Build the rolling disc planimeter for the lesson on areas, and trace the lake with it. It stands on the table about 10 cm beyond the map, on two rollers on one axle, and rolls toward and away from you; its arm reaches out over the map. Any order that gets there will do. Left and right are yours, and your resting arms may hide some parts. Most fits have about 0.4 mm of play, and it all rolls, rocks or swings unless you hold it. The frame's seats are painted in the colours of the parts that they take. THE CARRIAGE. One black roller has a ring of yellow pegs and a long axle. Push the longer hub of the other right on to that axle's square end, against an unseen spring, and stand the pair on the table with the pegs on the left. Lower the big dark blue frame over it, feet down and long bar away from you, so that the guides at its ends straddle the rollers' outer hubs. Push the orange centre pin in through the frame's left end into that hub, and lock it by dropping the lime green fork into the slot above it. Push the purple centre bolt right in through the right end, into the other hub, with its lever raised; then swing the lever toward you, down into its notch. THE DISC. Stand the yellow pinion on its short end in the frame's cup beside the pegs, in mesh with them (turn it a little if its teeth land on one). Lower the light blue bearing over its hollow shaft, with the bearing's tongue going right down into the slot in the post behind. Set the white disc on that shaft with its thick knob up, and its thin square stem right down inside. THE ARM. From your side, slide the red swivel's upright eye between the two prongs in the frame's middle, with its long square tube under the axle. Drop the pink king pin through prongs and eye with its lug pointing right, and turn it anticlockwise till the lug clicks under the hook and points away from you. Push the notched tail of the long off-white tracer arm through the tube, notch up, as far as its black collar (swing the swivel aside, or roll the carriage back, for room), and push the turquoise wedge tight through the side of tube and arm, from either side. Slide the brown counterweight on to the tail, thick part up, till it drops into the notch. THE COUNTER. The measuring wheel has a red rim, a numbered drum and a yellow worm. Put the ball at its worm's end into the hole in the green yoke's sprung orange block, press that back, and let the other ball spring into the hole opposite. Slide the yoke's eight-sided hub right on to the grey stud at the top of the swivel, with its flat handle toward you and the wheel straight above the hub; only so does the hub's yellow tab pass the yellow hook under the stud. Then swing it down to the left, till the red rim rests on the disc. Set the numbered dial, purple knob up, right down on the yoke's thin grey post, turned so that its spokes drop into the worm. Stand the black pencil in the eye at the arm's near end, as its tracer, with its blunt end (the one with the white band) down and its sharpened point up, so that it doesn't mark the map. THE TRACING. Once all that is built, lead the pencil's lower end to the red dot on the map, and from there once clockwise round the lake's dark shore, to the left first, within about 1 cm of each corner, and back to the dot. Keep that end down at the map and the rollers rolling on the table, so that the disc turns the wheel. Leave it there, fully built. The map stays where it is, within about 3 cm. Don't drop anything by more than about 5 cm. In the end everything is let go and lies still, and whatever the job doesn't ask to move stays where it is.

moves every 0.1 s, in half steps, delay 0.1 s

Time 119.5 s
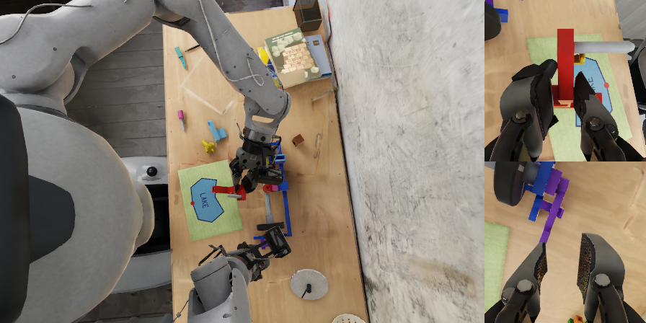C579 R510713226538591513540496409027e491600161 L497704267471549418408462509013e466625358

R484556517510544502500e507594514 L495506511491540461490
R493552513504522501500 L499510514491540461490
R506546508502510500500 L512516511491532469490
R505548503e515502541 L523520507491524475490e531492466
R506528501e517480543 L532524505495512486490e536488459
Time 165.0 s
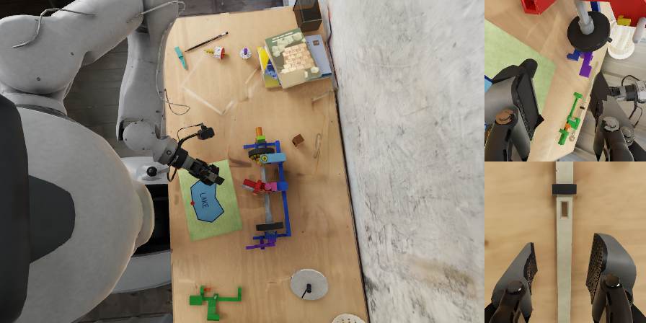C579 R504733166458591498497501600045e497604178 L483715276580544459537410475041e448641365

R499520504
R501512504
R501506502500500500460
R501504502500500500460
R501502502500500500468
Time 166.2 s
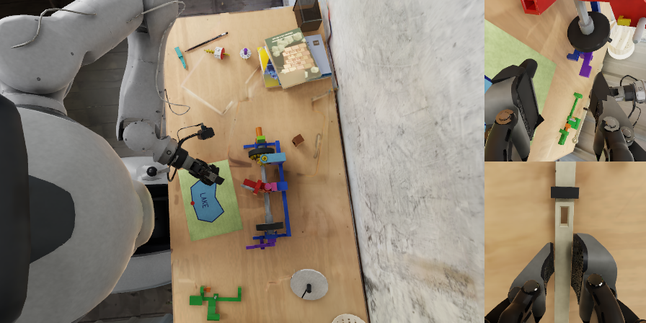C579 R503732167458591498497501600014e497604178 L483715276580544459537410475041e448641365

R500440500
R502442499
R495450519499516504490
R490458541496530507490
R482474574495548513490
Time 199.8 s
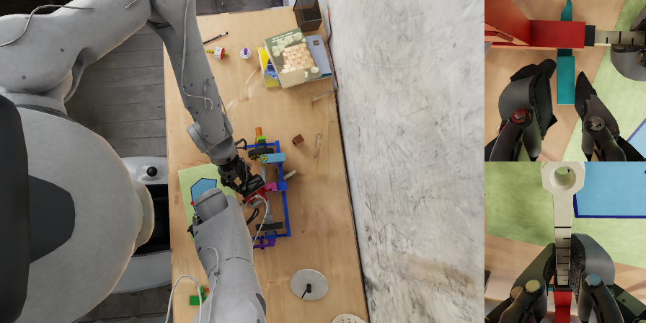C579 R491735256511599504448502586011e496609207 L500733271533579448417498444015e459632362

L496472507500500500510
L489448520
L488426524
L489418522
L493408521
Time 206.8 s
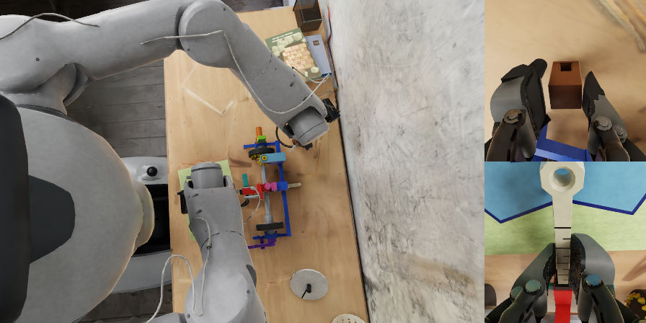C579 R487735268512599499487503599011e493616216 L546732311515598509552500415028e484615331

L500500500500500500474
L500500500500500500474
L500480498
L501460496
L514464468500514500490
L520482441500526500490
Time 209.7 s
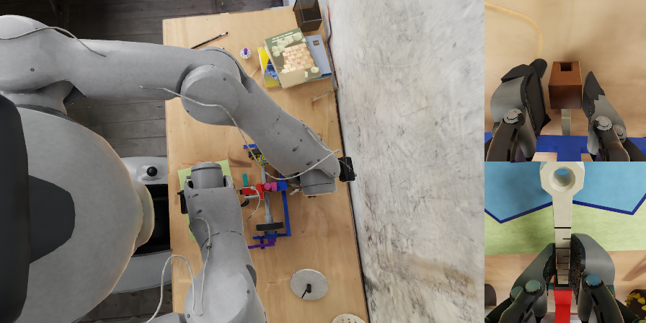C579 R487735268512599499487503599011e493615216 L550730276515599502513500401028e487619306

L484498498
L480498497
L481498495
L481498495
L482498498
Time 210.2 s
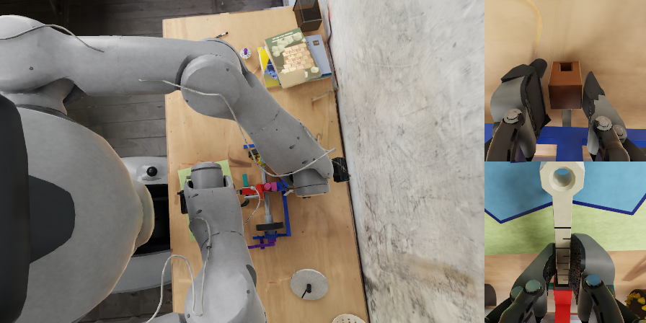C579 R487735268512599499487503599011e493616216 L546730275515599503513501401028e487616309

L484498496500500498490
L488498497501500496490
L488498497501502496490
L486498497499500496490
L488500497499500494490
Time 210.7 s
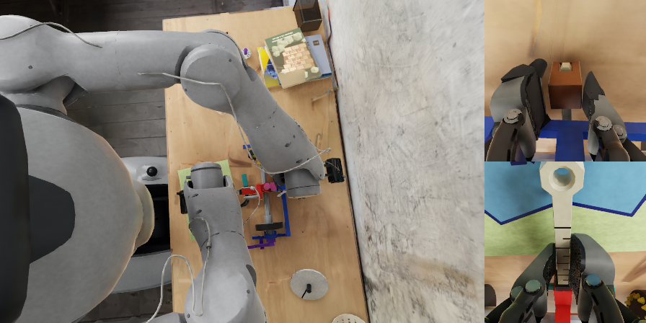C579 R487735268512599499487503599011e493616216 L543730275519598503513501401028e487614312

L488500497
L488500497
L490498498
L494502499500500502490
L499504498499500506490
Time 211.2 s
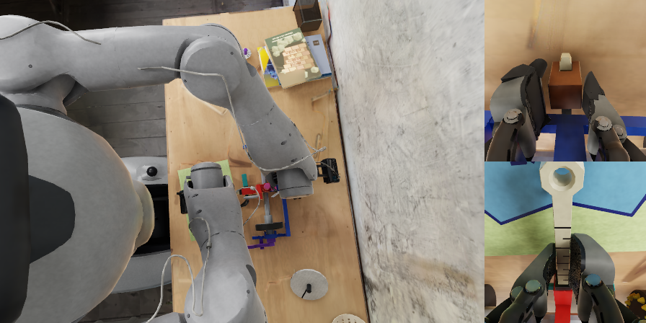C579 R487735268512599499487503599011e493616216 L541730275520598503513500401028e487613313

L502504499500500508490
L504506499500500508490
L504504499
L502504500
hold
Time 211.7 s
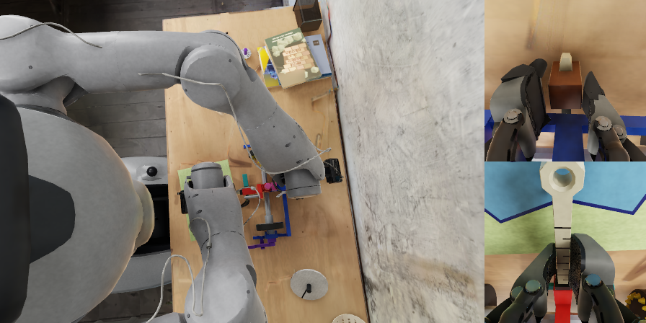C579 R487735268512599499487503599011e493616216 L542730275515599503514501401028e487615311

hold
hold
hold
hold
hold
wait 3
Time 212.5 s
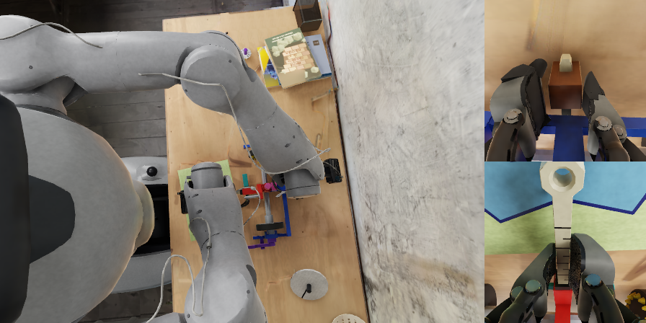C579 R487735268512599499487503599011e493615216 L542731275515599503513501401028e487615311

hold
R498500500500500500515 L500500498500502500514
R498502500500500502515 L500500500500502500514
R489474495500500502512 L506462501500500500512
R484446490 L512422503
R484426465 L520400503
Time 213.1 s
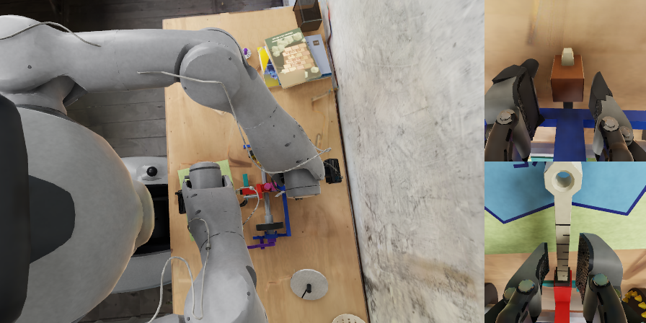C579 R485732268511599499487503599024e494612215 L541727275514599503512501401040e487612312

R487420443 L518402504
R502424422495510503500e499402454 L496426532500502500506
R516426413490518508500e490396456 L478442557500506502506
R553440414478532515512 L456468590501508504514
R572454421469546526512 L443482610501508506511
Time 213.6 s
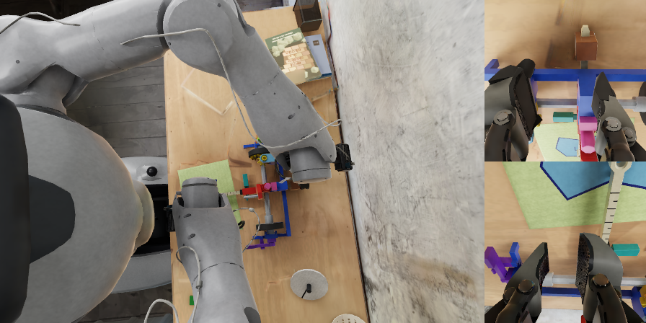C579 R483714252504600492496508600026e494594206 L540708283514599502510501400047e485595322

R597466430468560529517e496484493 L434490622500508508517
R603472430467570533511e475472562 L436488621501510506512
R615480424482588531507 L436490621501510506511
R622480418496606526500e492504535 L435492618503508507506
R608488427504588511500 L435494618503508507500
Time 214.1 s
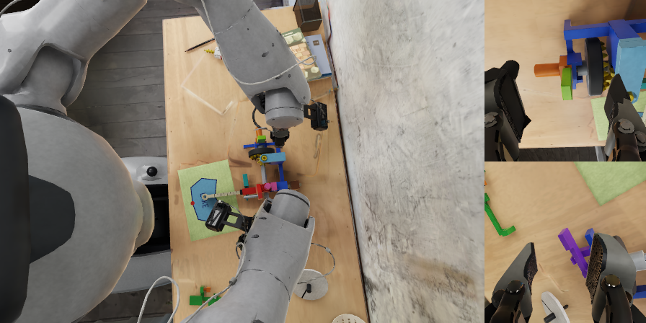C579 R502706235461591485547534582045e492589207 L524706312508600501500501400068e475585342

R571498445505562503500 L435496616501510506500
R542502461513558505500 L434502620501508506500
R543502457516562504500 L435506618500508508500
R546502453520566501500e510502451 L433510618500508508500
R544504453521568499500e505500452 L435510618503508507500
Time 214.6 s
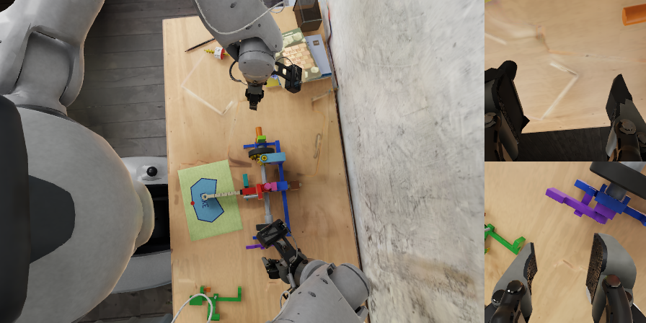C579 R518705225457587522584530544045e494591198 L508707341502600501490501401070e462580356

R541504448521570499500 L433514618503508507500
R543504451525574498500 L435518618501508506500
R543504449528578496500 L436520621501506506500
R539506448530580497500 L436520621503506507500
R539506448530580497500 L437520617503508507500
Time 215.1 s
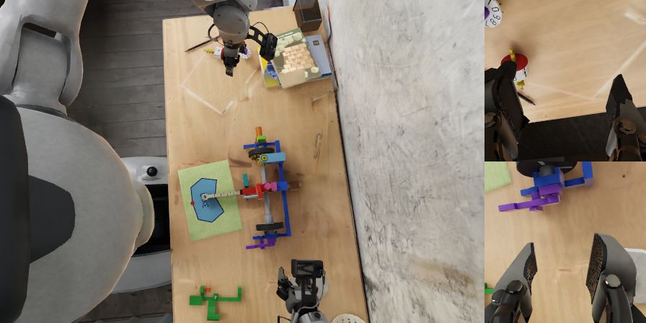C579 R531706216489578562597523489045e494591183 L491711370496600501481500402070e451582366

R539506450530580497500 L438522615503508507500
R536506451530580497500 L453540585501504504500
R534508451531580497500 L469560554
R529510456530572497500e483534426 L483542521
R526512461528566496500e483538434 L492514506
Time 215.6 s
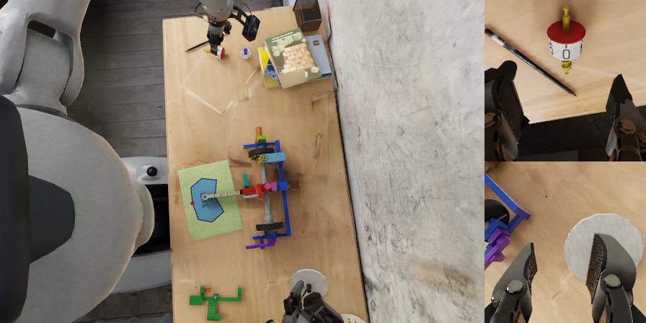C579 R542706205538560571573528438045e492594167 L481719390493600502476500403070e448588370

R513506479517538498500
R497506493506510501500
hold
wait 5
R509524490506516499500
R517548481513532497500
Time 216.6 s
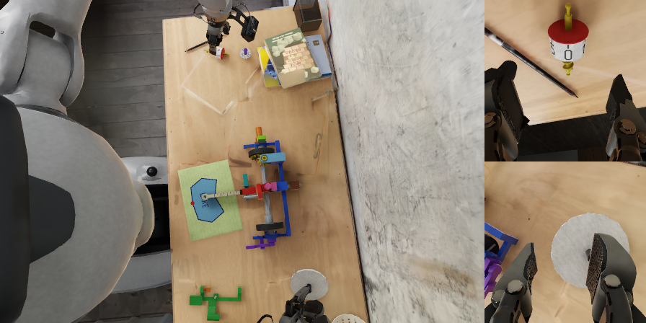C579 R545708200560550563552536423045e490599159 L480721391492600502476500403070e449590371

R505542489508522500500
R495520497501506502500
hold
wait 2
R502522499
R504544501
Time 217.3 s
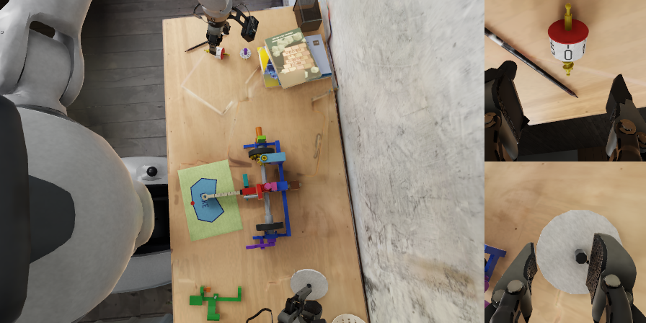C579 R547714198567547558543539419045e491607157 L480721391492600502476500403070e449590371

R501556504
R501552506
R501540506
R500532508
R501520506
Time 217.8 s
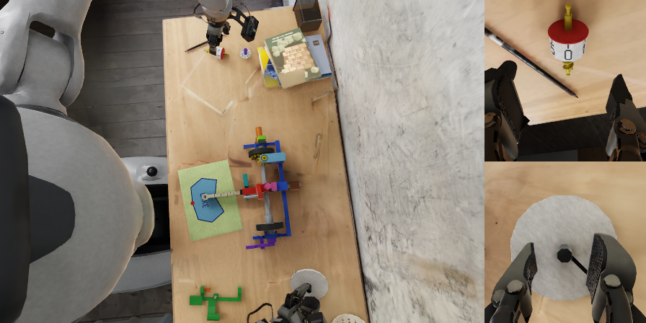C579 R548725198567547557543539418045e492617159 L480721391492600502476500403070e449590371

R499512504
R500504502500500500460
R499500504500500500460
R499500504500500500468
R499500504500500500488
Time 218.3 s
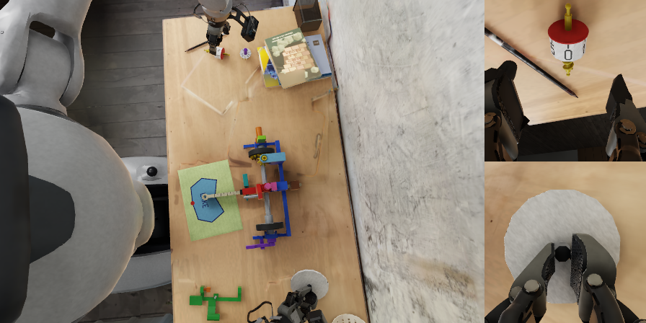C579 R548727199567547557543539418013e492619160 L480721391492600502476500403070e449590371

R499500504500500500489
R500500502500500500489
R500478502
R500456500
R502444499
R502446500
R495454528494490499490
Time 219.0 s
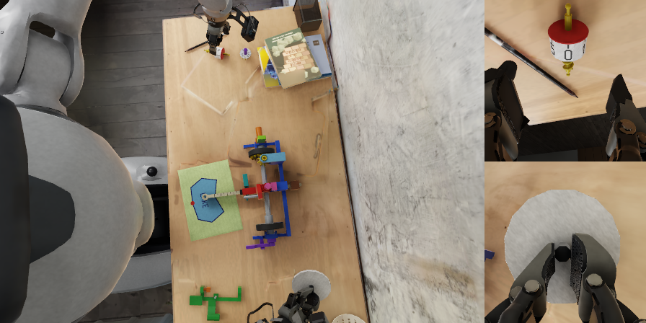C579 R548719200567547557543539418013e492612160 L480721391492600502476500403070e449590371

R492460552488482499490
R487466579484474498490
R486470593482468498490e508456543
R484474601482466498490e509458547
R486470602484468496490
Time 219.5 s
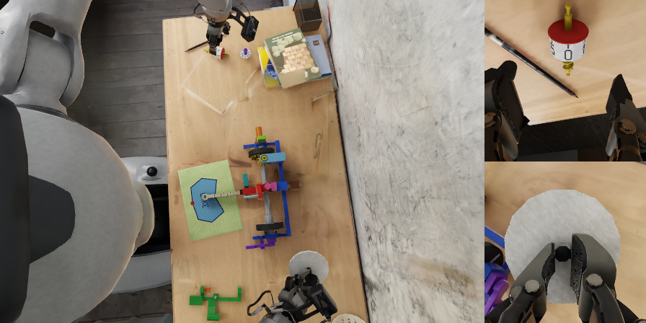C579 R545712213557553562556530423013e493601165 L480721391492600502476500403070e449590371

R484472601482468498490
R484472601480468497490
R486470602482466496490
R484472601482466498490
R487474600480468497490
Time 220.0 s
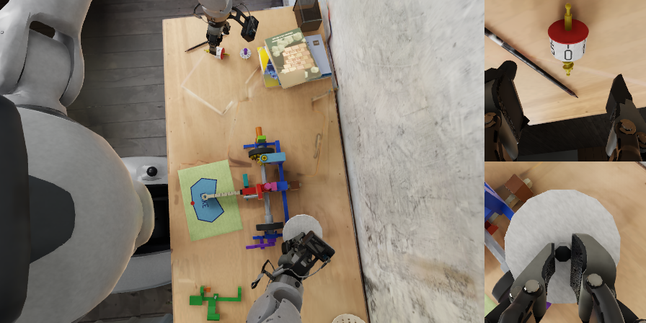C579 R540705240538564567578516440013e494590182 L480721391492600502476500403070e449590371

R488470602482468496490
R486470602482466496490
R486472602482466496490
R488472602482468496490e486488560
R486472602482468496490e487496554
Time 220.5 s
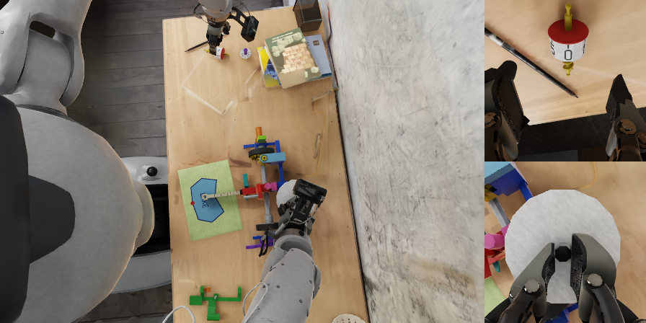C579 R536700264520575563592507462013e492584200 L480721391492600502476500403070e449590371

R486470603482468496490
R488470604482468496490
R495480565491480496490
R500492525499494498490e503508503
Re507506487
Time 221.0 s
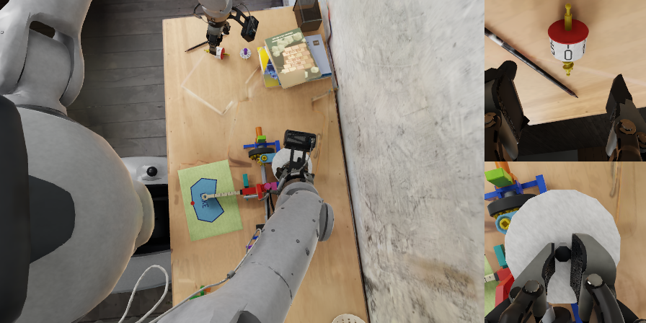C579 R533694285509582556599501484013e488584212 L480721391492600502476500403070e449590371

hold
hold
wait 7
R476502513502502500490
R455506524
R435506532504502501490
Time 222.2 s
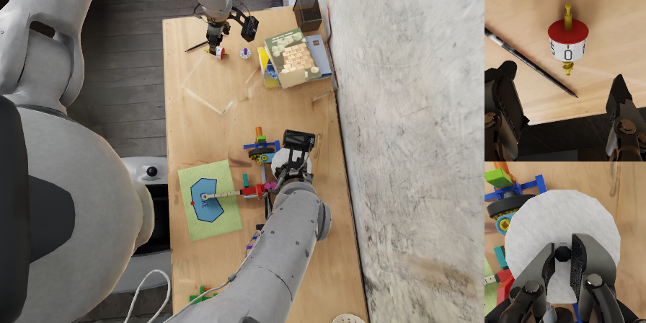C579 R533694285510582556598500482013e489585210 L480721391492600502476500403070e449590371

R437504530504504501490e502496490
R436502528502504500490e506500485
R436500528503506503490
R455508516
R482512506
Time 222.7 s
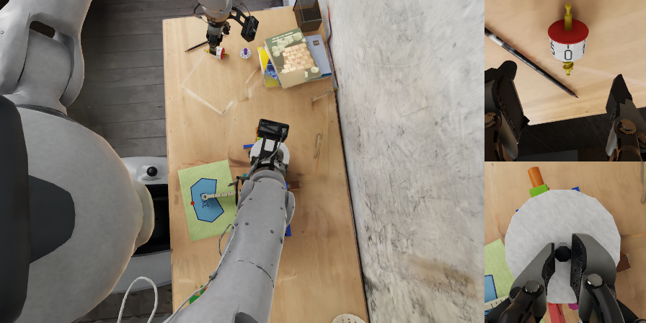C579 R518695293513581558597501477013e489584210 L480721391492600502476500403070e449590371

R496512501e514520485
R498512500e515520481
R498508501
R500508500
R500514502
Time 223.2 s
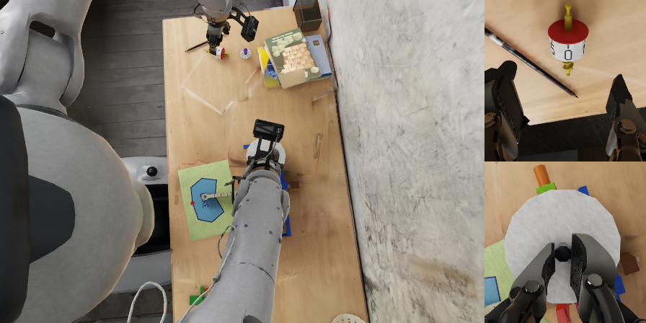C579 R516698293512581558597501478013e491587209 L480721391492600502476500403070e449590371

R500520500
R498526500e513528491
R498526500e515530489
R499522498
R499518498
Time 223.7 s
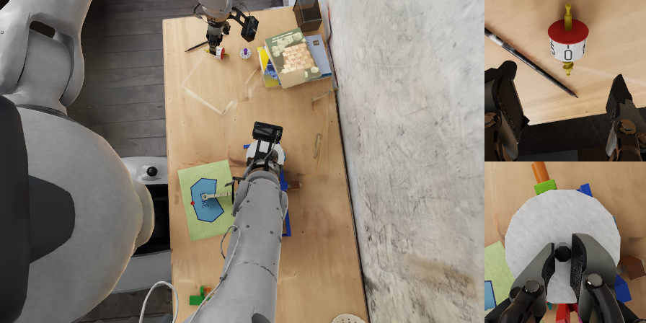C579 R516703293512581558597501478013e493592208 L480721391492600502476500403070e449590371

R499514498
R499512498
R499512498
R499512498e506518491
R499508498e507514489
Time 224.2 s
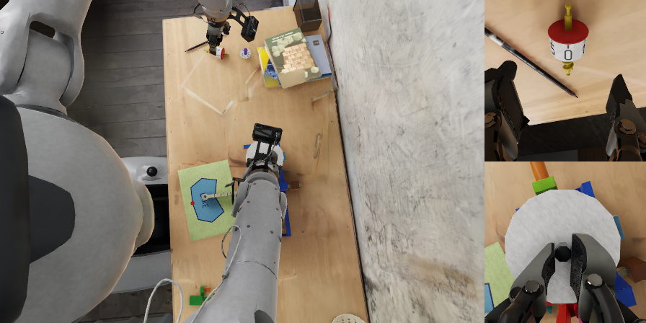C579 R516706293512580558597501478013e493594208 L480721391492600502476500403070e449590371

R500504498
hold
R502502500
hold
hold
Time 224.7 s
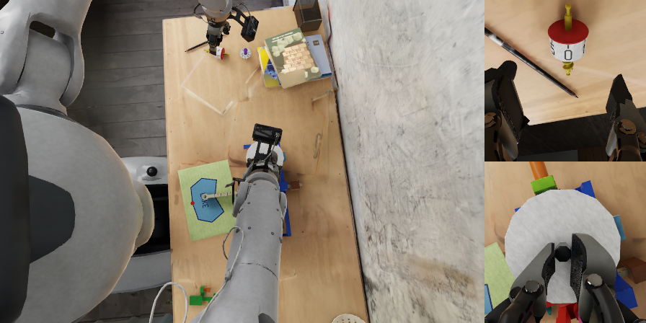C579 R516706293512580558597502477013e494596207 L480721391492600502476500403070e449590371

hold
hold
R498500500500500500519
R498500500500500500519
R496474493500500500515
R494446484
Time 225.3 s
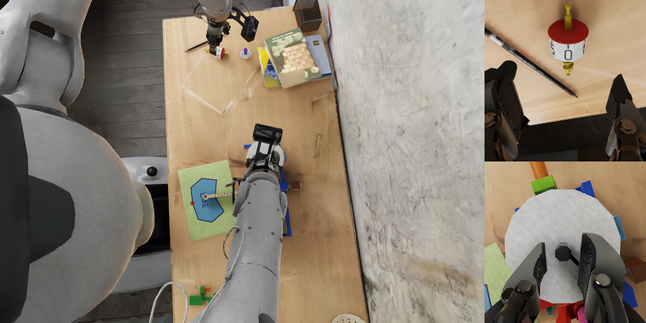C579 R516706293512581558597502477029e494595206 L480721391492600502476500403070e449590371

R491440461497510503500
R481450440492518506500
R462470409487530511512
R450482389486540515512
R442490379483542519516e488466421
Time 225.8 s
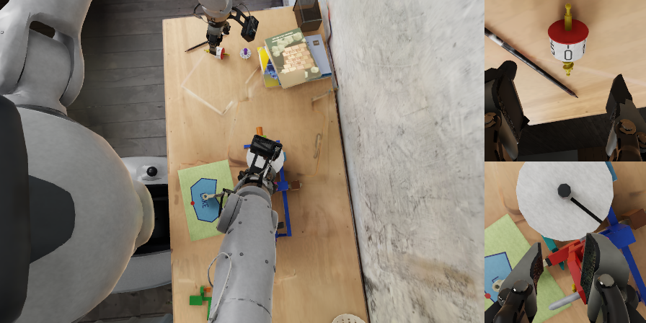C579 R512696281515585551593504464034e492584198 L480721391492600502476500403070e449590371

R444490382483542519510
R443496384486544517506
R443504384486544517500
R443514384484542517500
R447520385484542517500
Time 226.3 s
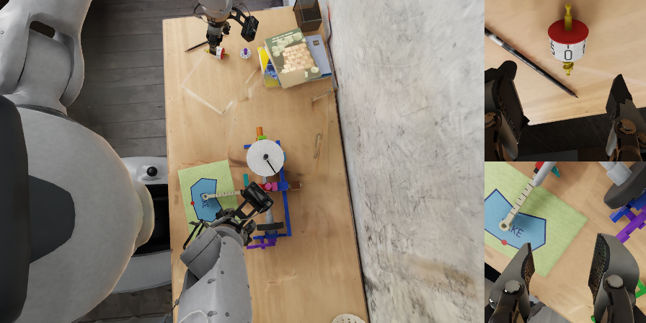C579 R496697247517594528568510427050e488578178 L480721391492600502476500403070e449590371

R446530389486540517500
R448536391486540515500
R446546391486540517500
R445552392486540517500
R446556391484542517500
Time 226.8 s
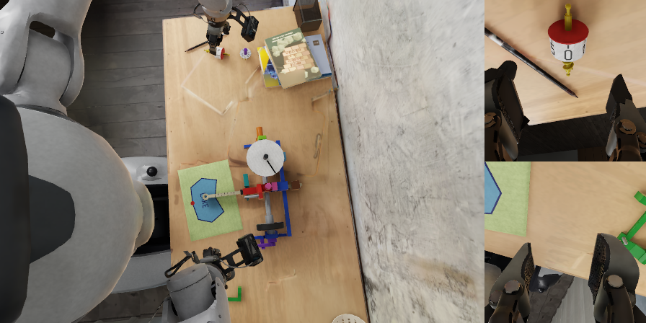C579 R483706219510599510537506407050e487583164 L480721391492600502476500403070e449590371

R443560392483542519500e498536465
R443560394484540517500e499534469
R447558395484538515500
R438552424489526512500
R432548451494516507500
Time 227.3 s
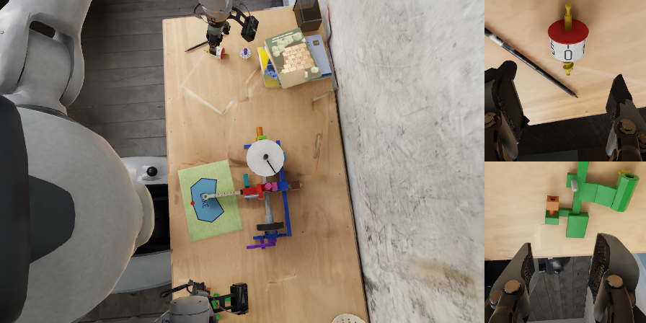C579 R470720193498600495504495400050e486592155 L480721391492600502476500403070e449590371

R451528480499508506500
R473508494
hold
hold
hold
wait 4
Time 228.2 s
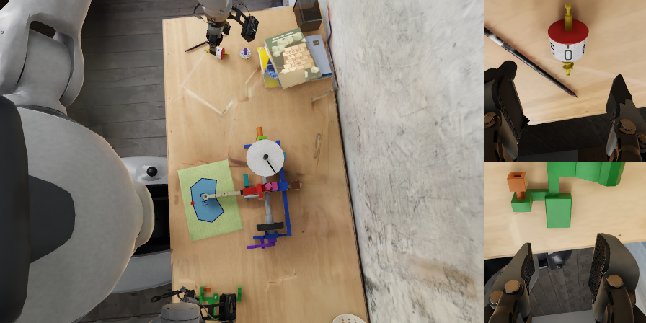C579 R463725189494600493499493400050e486598152 L480721391492600502476500403070e449590371

Re512488526
Re523478551
R503500495
R503500497
hold
hold
